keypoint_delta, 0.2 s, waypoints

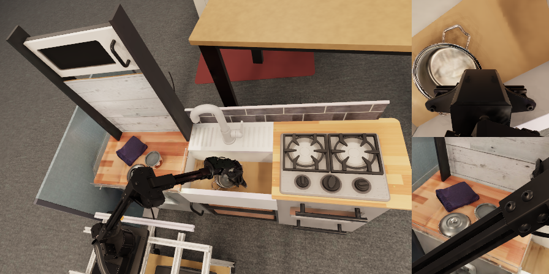R -126 832 283, -2 100 0, 77 1 -64, 10. Camera 875, -24 84 49, 96 28 0

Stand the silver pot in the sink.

R498512500512500492497499504
